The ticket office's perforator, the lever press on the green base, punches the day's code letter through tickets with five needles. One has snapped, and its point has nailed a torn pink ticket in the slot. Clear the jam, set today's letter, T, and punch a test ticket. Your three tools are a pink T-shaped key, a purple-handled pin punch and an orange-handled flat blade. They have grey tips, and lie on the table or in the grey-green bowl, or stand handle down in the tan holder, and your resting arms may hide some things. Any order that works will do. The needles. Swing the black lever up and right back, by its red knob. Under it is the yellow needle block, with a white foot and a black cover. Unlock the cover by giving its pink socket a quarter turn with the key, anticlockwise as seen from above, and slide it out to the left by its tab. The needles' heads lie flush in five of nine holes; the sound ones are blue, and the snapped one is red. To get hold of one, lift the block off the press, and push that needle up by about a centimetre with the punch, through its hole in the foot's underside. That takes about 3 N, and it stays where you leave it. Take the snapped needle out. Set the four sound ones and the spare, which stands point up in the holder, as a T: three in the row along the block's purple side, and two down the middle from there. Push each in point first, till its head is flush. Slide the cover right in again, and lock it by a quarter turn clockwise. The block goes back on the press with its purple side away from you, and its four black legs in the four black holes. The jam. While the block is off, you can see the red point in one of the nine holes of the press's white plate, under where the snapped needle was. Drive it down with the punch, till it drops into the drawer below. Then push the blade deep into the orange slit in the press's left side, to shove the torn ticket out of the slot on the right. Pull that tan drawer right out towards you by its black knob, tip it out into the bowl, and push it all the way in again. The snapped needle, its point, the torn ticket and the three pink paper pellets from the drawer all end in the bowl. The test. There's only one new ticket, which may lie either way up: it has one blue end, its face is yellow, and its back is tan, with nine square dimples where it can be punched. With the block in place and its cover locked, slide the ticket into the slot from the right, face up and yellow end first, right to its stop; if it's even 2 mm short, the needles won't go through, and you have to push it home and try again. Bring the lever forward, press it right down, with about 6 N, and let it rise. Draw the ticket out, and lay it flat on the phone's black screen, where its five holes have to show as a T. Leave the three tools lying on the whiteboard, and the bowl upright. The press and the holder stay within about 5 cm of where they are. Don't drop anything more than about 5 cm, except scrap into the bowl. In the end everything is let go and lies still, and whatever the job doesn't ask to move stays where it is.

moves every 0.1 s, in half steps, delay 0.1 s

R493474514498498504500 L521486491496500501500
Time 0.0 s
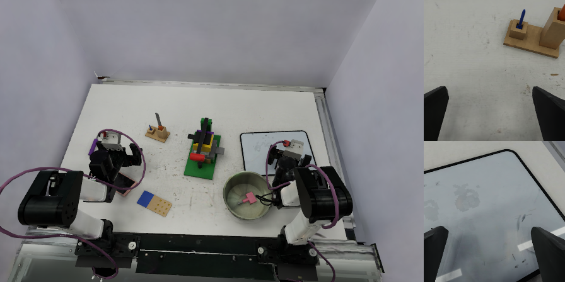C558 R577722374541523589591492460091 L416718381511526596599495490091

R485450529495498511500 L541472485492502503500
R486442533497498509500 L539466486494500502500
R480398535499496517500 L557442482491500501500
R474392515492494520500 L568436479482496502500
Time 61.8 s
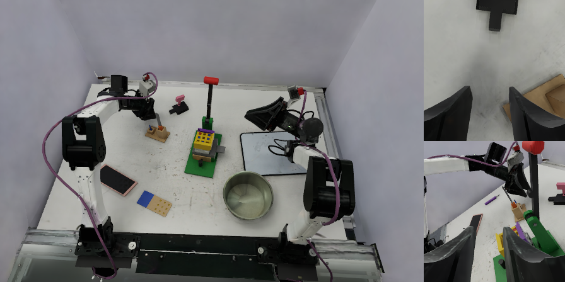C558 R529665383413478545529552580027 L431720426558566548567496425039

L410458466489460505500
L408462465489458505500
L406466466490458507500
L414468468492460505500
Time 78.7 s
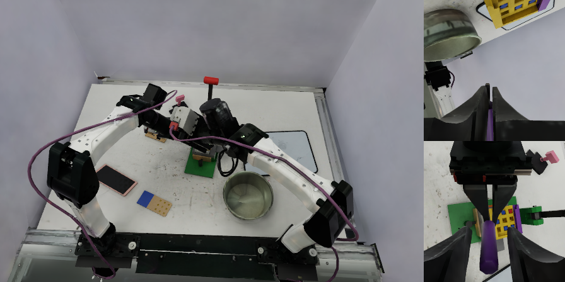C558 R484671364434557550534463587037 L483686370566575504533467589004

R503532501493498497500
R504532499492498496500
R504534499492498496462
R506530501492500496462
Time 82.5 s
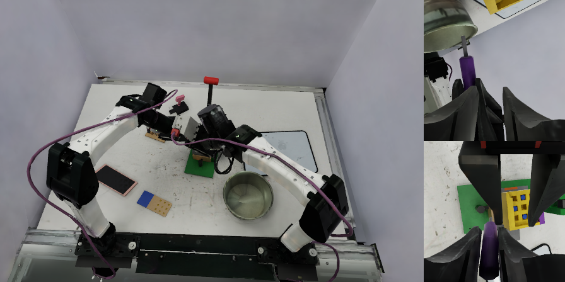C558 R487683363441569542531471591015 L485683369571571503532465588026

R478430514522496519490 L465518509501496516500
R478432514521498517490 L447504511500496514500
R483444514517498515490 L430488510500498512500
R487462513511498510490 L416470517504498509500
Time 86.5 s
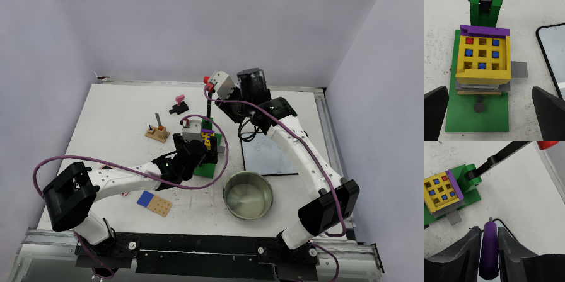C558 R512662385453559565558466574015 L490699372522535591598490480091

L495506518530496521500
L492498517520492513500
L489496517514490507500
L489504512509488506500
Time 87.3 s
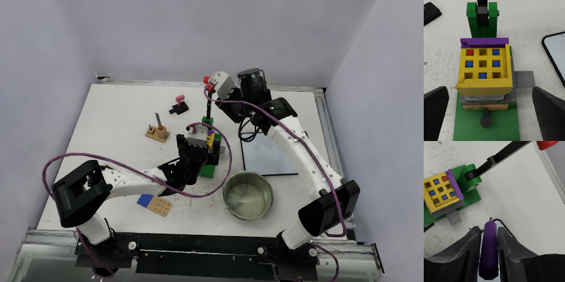C558 R512662385452559565558466574015 L490700374519526595598501480091

L495502503
hold
L499504498
L499506498
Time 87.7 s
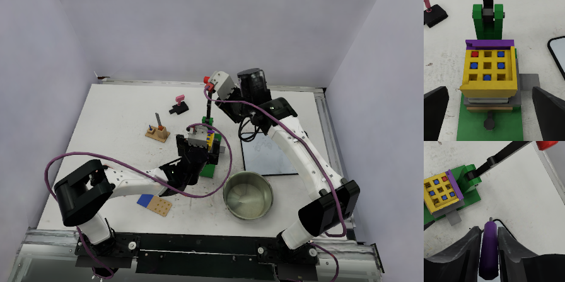C558 R512662385452559565558466574015 L490699375517524595598501482091

L501506497
L501504497
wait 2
L504514514
L509524528496502498500
L510534541
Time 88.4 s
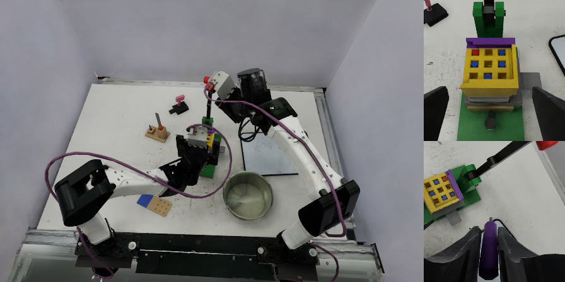C558 R512662385452559565558466574015 L490702374517525595598502481091

L514532551497504495500
L514510553501502490500
L517492548504502488500
L523476542507504486500
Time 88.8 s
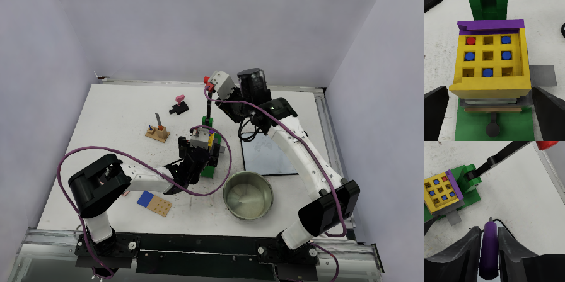C558 R512662385452559565558466574015 L489711378517530594598505481091

L524474540507504486500
R502498496497504509490 L519472536507502488500
R506496494494506516490 L514472529505500489500
R510490489489510531490 L514468524506500491500
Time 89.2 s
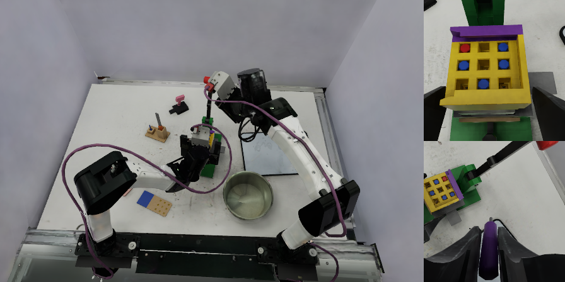C558 R513663385453559565559466573015 L491713381518530594598503480091

R509482485488512544490 L513466523505500489500
R504478481486512552490 L512468521506500491460
R498474479485512558490 L512470521506500491460
R492472481484508556490 L508474519504500492460
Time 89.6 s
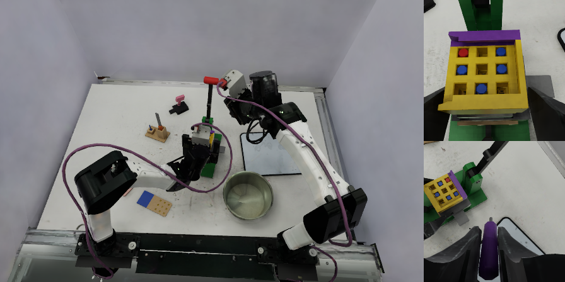C558 R518662383448554567570482569015 L491711382519529594598502480067

R490476485485508553490 L507478514504500492460
R488480486487504547490 L507478514504500492460
R488482486488504544490 L506478513504500492460
R490480485488504544490 L506478513504500492490
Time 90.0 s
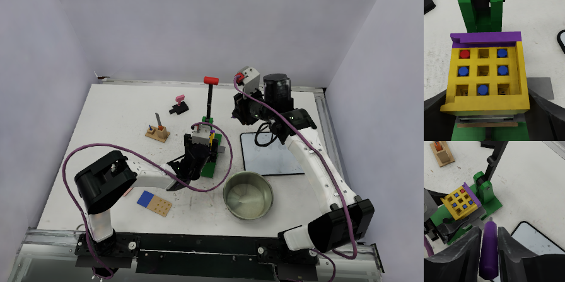C558 R519660381443547567576499565015 L491711382519529594598502480067

R491476487490504543490 L506478513504500492490
R489480490492502532490 L507478514504500492490
R487482494495498522490 L507478514504500492490
R485488495497496514490 L506478513504500492490
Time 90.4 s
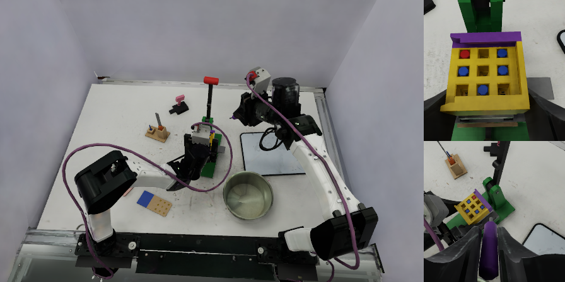C558 R520659379439540568578513561015 L491711382519529594598502480067

R488494496497496509490 L507478514504500492490
R491496497496498508490 L507478514504500492490
R492496498497498507490 L507478514504500492490
R493498497498498504490 L507478514504500492490
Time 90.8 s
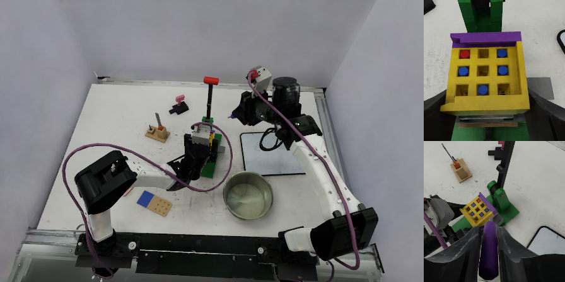C558 R518658379437538568577517562015 L491711382519529594598502480067

R494498499 L507478514504500492490
L506478513504500492490
L506478513504500492490
L506478513504500492490
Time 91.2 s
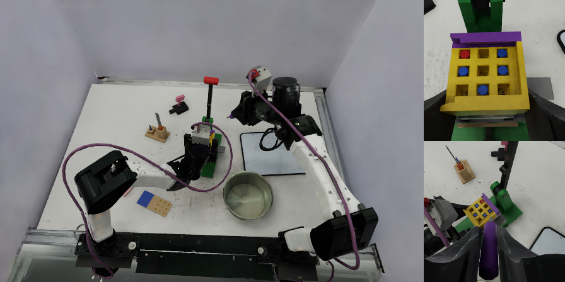C558 R518658379437538567576518562015 L491711382519529594598502480067

L507478514504500492490
L506478513504500492490
R505496497495504515490 L506478513504500492490
R509492492491508530490 L507478514504500492490
R511488488487512542490 L506466513504500492490
R513482484486514548490 L506454513504500492490
R505474482489512553490 L507442514504500492490
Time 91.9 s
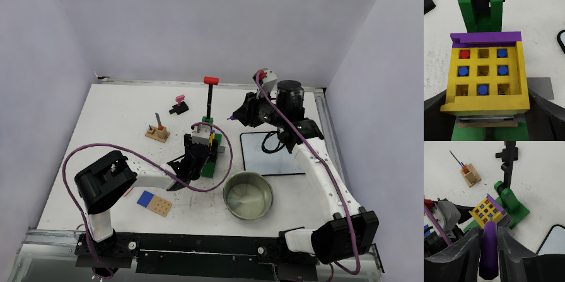C558 R520658378435533569576533556015 L491711382519529594598502480067

R503474483490512554490 L506432513504500492490
R499478484489514555490 L506412513506500491490
R498478487487514554490 L506392513507500488490
R495478489489514555490 L503374512508500483490
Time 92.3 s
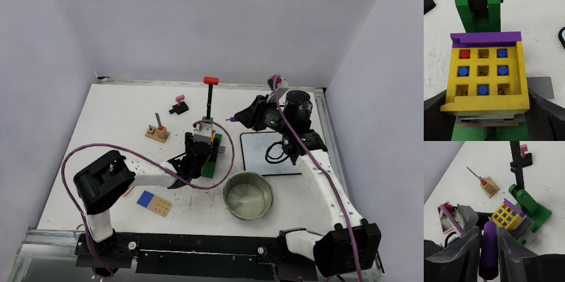C558 R520658375434523571570552549015 L492711382518532593598505479067

R495478489489516555490 L500356512507500478490
R495482489489516555490 L494356509501502466490
R493482490489518555490 L487370506493504457490
R490484492490520554490 L481392500483508449490
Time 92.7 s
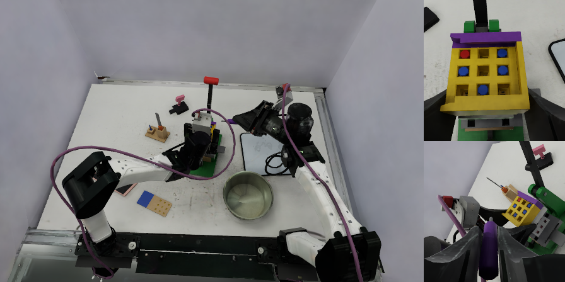C558 R519658372433512574557572540015 L492698384521532592597500477067

R489486495489522555490 L481406496476510446490
R485488495489522555490 L486408493473514444490
R485488495489522555490 L492404488472516439490
R484490498489524555490 L497396488474516438490
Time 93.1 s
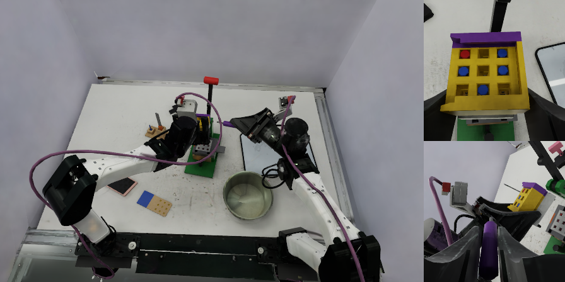C558 R516660369437503578541587529015 L487691386530540587595479477067

R484492498489524555490 L498392487474516435490
R486492497490526557490 L500388486475518437490
R489494498490528557490 L499388484475518437490
R492492498490528557490 L498386482475520437490
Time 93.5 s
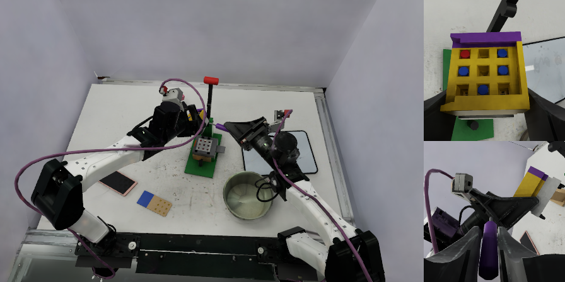C558 R510663366443495582518597518015 L483683387545546577585452479067

R494490499490530557490 L498382479477520436490
R497492502490530557490 L498380479477520436490
R498500504487530556490 L501376476479520435490
R498506504484530556490 L500372474479520435490
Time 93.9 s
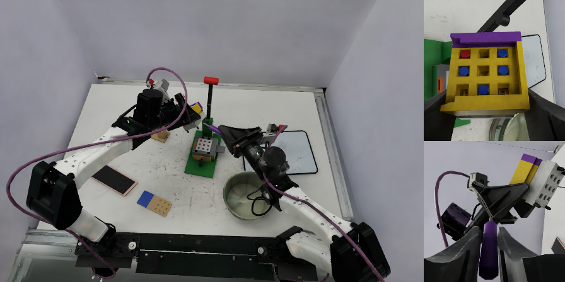C558 R505663363452488587495599511015 L479676388558546567571431487067

R499506503486530555490 L500372474480522437490
R508500504490526543490 L506388472489518450490
R513498508494524535490 L506392472491518453490
R515498509496522527490 L507402471491518458490
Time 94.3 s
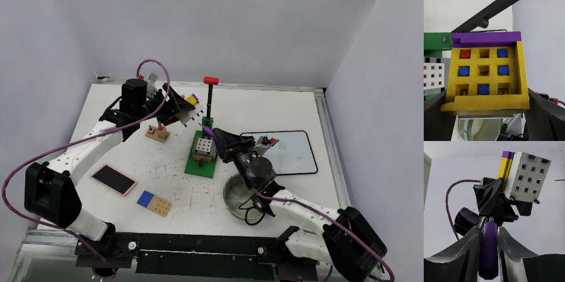C558 R501664362460486591478597506016 L477669388568541561555417493067

R509502506495518522490 L505404475492518459490
R504508502495514515490 L502410482497514466490
R503508505497512509490 L505422482501512473490
R499506506496510505490 L510436482506510480490
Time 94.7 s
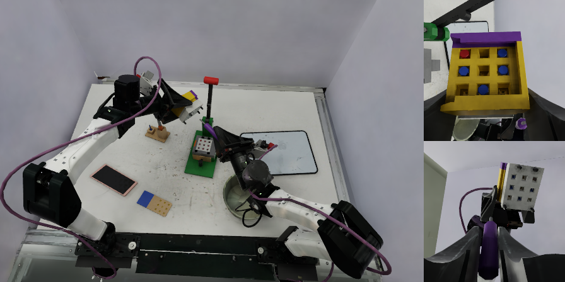C558 R501663363468482593468594507015 L477663387576535555543410498067

R493508507497508502490 L511444483507508486490
R489504509497506502490 L508446487510506486490
R488498515 L508446490511506488490
R492490513 L507446488511506488490
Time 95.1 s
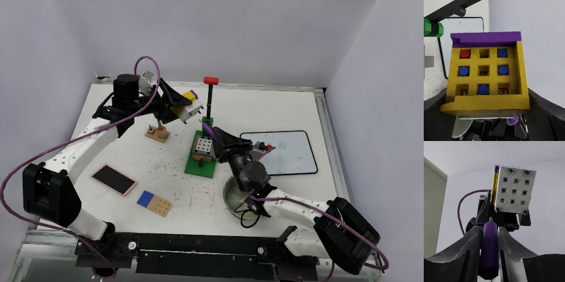C558 R500666363469485594468595505015 L477662386577535553541409500067

R495482511502506503490 L506450491512504490490
R497478507503504505490 L504456492511504491490
R497480507502504503490 L503464493510502493490
R497482507502504503490 L500472493508502497490
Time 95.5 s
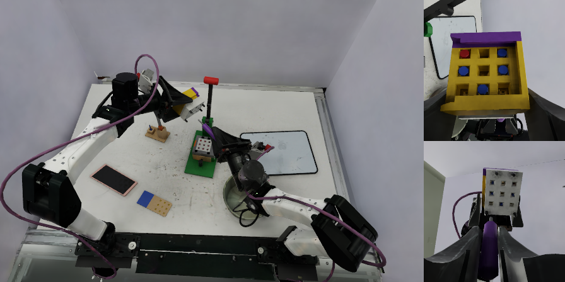C558 R500666364469485594468595504016 L478659386579530553538407497067

R497482507502504503490 L499484496
R496486505 L499496498
R498494504 L498508501
L499514503
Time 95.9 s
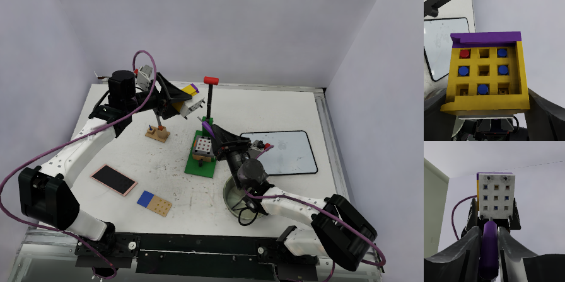C558 R499663365470484594466594506016 L478654385580527553536407493067

L499514503
L499514503
L499514503
L498514501
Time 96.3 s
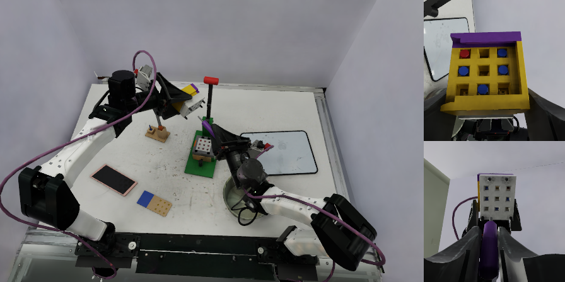C558 R499663365471483594466594506016 L478654385580527553536407493067

L498514501
L498512501
L498512501
L499512503
L499510503
L499510503
L499508503
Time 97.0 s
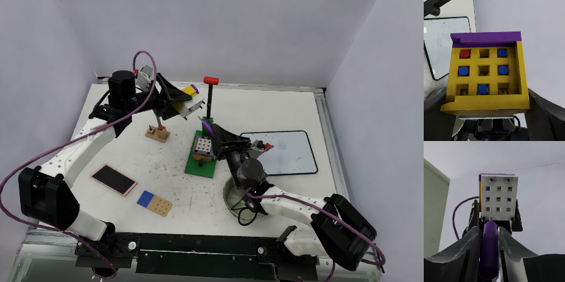C558 R499663365471483594466594506016 L478655385580527553536407493067

L499508503
R508498516 L499506503
R514496532498500501490 L499506503
R514496532 L499506503
R508498531496498501490 L501506502
R499500524496494501490 L501506502
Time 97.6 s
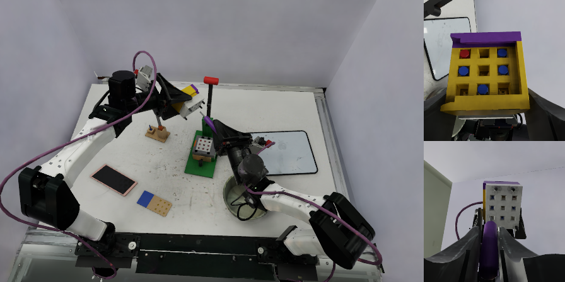C558 R501662369473483595466594507016 L478655385580528553536407493067

R489498519497494499490 L501506502
R483500518 L501506502
R485504510
R486502507
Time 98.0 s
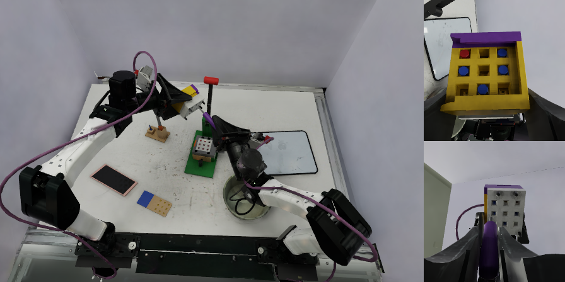C558 R499661372472484595465594505016 L478655385580528553537407494067

R486498507
R486496507
R488496510
R487500509
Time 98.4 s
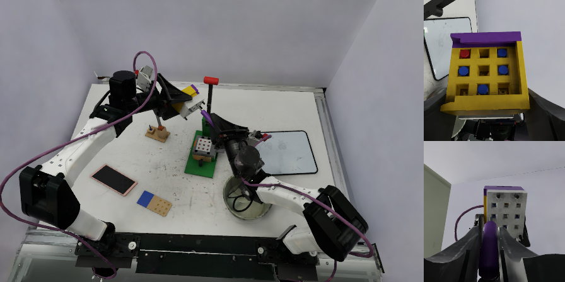C558 R498660373472484595465594505016 L478655385580528553537407494067

R488500508
R491502504
R494502502 L502500496
R496502501 L503500493
